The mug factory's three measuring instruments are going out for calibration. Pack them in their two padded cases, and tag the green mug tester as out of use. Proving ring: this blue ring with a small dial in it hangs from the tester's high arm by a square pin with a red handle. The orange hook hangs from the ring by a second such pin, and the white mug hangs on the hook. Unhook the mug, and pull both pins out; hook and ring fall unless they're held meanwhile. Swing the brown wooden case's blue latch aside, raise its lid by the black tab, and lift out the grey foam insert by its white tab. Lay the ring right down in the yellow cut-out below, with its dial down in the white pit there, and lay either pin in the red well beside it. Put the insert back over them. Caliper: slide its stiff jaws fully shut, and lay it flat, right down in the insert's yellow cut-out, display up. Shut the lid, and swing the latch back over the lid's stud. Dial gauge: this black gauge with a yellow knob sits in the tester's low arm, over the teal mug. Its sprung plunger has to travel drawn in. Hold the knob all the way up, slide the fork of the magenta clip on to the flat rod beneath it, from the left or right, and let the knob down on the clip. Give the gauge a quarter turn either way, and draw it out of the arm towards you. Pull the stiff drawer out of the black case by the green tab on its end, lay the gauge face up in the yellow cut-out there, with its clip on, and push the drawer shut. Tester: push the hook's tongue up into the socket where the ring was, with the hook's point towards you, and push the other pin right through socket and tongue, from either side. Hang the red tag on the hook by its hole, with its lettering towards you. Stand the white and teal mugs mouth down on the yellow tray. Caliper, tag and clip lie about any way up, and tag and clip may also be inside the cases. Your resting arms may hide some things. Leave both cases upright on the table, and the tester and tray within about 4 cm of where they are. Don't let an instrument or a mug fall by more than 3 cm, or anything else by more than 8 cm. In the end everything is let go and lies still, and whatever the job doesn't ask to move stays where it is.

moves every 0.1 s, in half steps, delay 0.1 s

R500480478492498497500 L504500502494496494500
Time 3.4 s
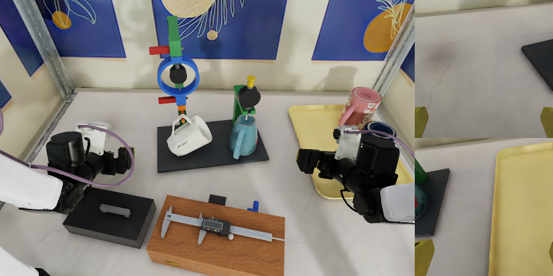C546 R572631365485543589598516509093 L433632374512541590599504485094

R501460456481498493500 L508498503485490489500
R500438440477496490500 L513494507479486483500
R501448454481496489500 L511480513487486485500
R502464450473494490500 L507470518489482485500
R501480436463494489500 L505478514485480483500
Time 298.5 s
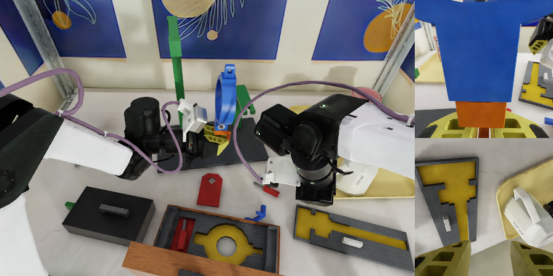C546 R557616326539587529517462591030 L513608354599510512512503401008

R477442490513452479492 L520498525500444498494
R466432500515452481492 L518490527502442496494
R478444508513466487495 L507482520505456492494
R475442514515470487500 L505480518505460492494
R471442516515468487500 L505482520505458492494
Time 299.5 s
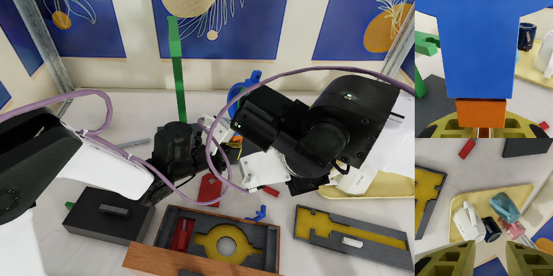C546 R540595328523578558471448581023 L520617360580521557558501418008

R443446544515470483500 L516478521505462490494
R441446548515472483500 L516472523505462488494
R455458539513480487500 L511468519505468488494
R453458544515480489500 L511474517505468490494
R450456552517480489500 L511480517503466490494
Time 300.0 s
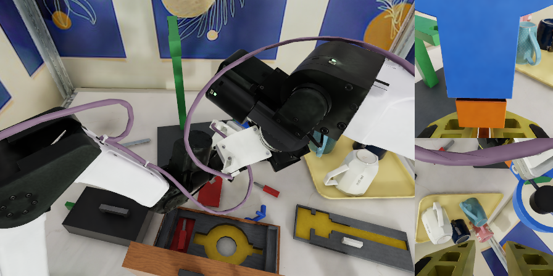C546 R529585335517574565455447572023 L522620362567523570572502431008

R438448563519478489500 L515484517503464490494
R450458554517484491500 L513482511503472490494
R454464559517486489500 L505478508505480490494
R458466561517488489500 L500472504505486488494
R457464567517490491500 L502470504505490488494
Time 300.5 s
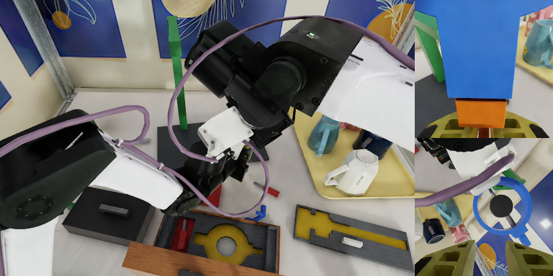C546 R520578343513569571443446562023 L524621365556524579581503442008

R462468563517492491500 L506470500505494488494
R478476550514496493500 L508468497507496487494
R487488547512498495500 L510470497507498487494
R493494547512500497500 L508472497507498489494
R493498549512502497500 L506474502505500490494
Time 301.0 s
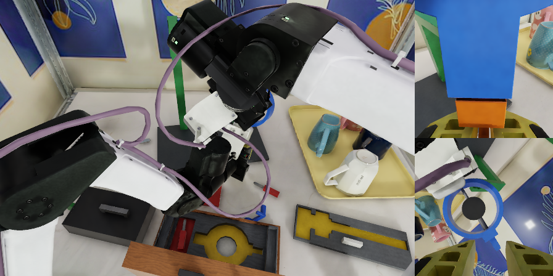C546 R514574350510565575436447556023 L524620364554523581583502444008

R491500545510502499500 L504480504505500492494
R489502541510502499500 L502486502
R489498541510502501500 L500494502
R491496541510502501500
R491498541510502501500 L498504500
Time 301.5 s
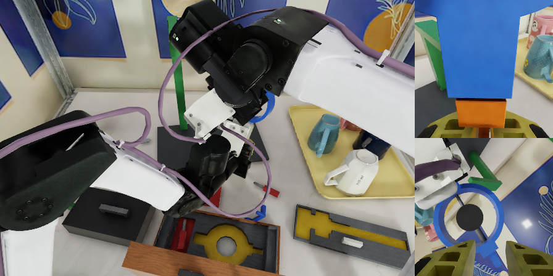C546 R514575354511564576435447554023 L524617365555518582583500444008

R490498535508502501500 L498506500
R490496527508502503500 L498506500
R492496523508502503500 L498506500
R493494521508502503500 L498506500
R493496521508504503500 L498506500
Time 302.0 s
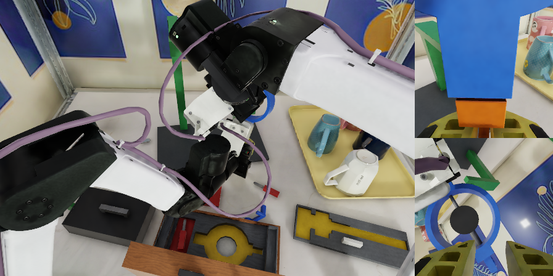C546 R513576357511564576434448553023 L524617365555518582583500444008

R495496520506504504500 L498506500
R497498518506504504500 L498506500
R499498514504504502500 L500506498
R500496506 L500506498
L500506498
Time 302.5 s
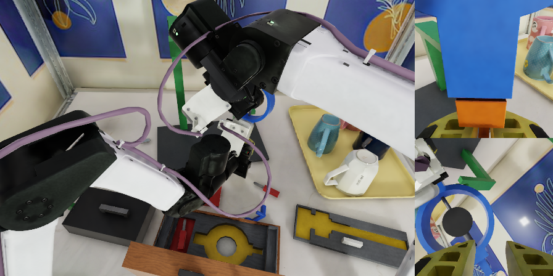C546 R512575359511562578435445553023 L524617365555518582583500444008

L500506500
L500506498
L500506498
L500504498
L500504498
L500504498
L500504498
L498504500
L498504500
L500504498
L500504498
L500504498
L500504500
L500504498
L498504500
L498504500
R502504502494500504500 L498504500
R506506504488502507500 L500504498
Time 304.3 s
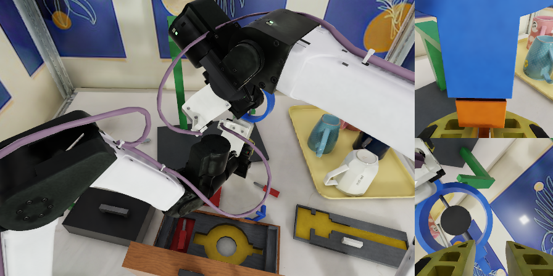C546 R513575359511561578435445553023 L524617365555518582583500444008

R508506505485504511500 L500504498
R510510505481504513500
R508512503481502513500
R506512506481502513500
R501520514487500511500
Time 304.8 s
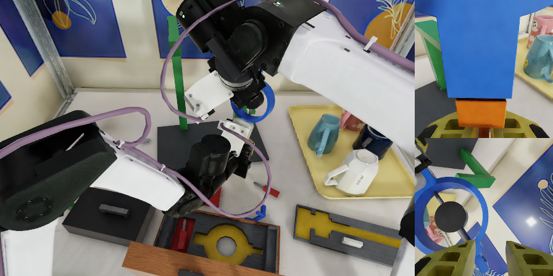C546 R514573362510565575441443557023 L524617365555518582583500444008

R500528522491498509500
R498538524492496505500
R494542527494496504500
R490542525494494502500
R487538521496494502500
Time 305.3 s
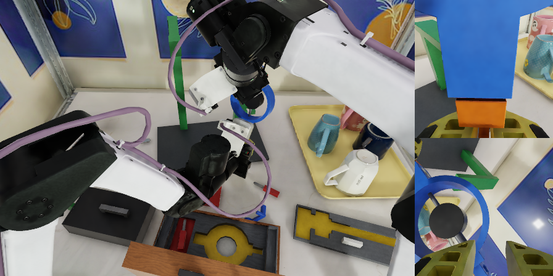C546 R516576367510568573444443561023 L524617365555519582583500444008

R489534517496494502500
R491532515496494502500
R493530515496494502500
R493530517496494500500
R493530515494494500500
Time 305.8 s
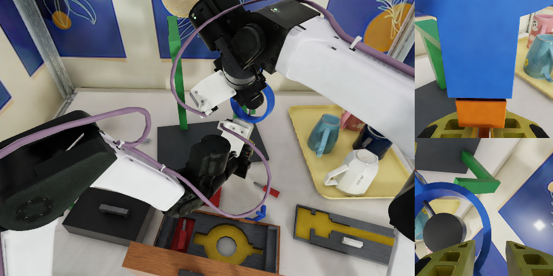C546 R517579369510568573444443561023 L524617365555519582583500444008

R493526511494494500500
R492524507496494502500
R492518503496494502500
R490516503496494502500
R492512501496496502500
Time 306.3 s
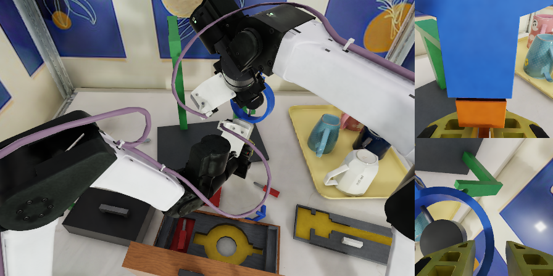C546 R517581370510569572444444561023 L524618365555519582583500444008

R492512501498496504500
R494510502
R496508500
hold
R500496500
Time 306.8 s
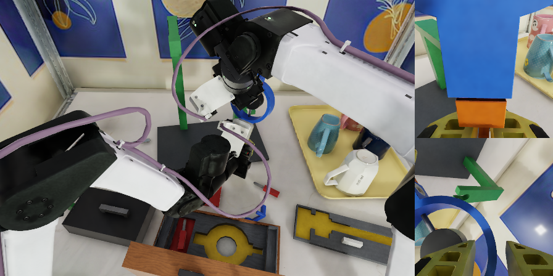C546 R516583371509570571443445561023 L524618365555519582583500444008

hold
R502496498
R502494498
R502494498
R502494498
R502494498
R502494498
R502494498
R502494498
R502494498
R502496498
R502496498
R502496498
R502496498
R502496498
R502496498
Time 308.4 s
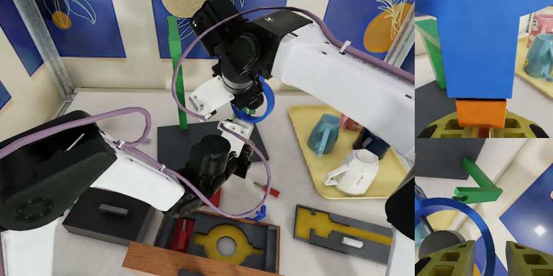C546 R515583371508570571444444561023 L524618365555519582583500444008

hold
hold
hold
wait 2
R500502500498500498477
R502502500498500498477
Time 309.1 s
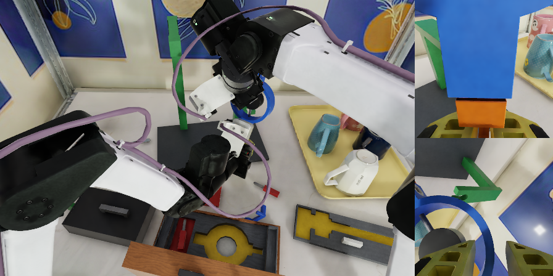C546 R515583371508570571444444561016 L524618365555519582583500444008

R500500500500500498492
R502500500500500498492
R502500500500500498492
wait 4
R502492504504500500492 L496510500496498504494
R504482506506502500492 L496520498494498506494
R507474508510502501492 L494528496493500509494
R507466510512504501492 L492536497493500511494
R509460511514504503492 L490546495491500513494
R511452513516504503492 L491552491489500515494
R509454513516504503492 L491552491489500515494
R511454513516504503492 L489560491487500517494
R509454513516504503492 L487566491485500519494
R511454513516504503492 L485570491485500521494
R509454511516504505492 L485576489483500521494
R509454511516504505492 L485578487484500523494
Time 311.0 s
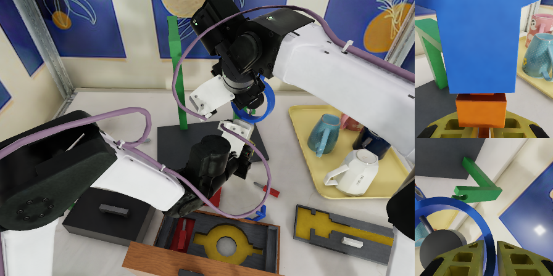C546 R516583371508569572443444561009 L524618364555520581583500444008

R507458510514504505492 L485570489485500521494
R505466510513504507492 L487560491487500517494
R499478508509502507492 L489550491489500515494
R494494506504500506492 L489548493489500513494
R492504505 L489546493491500513494
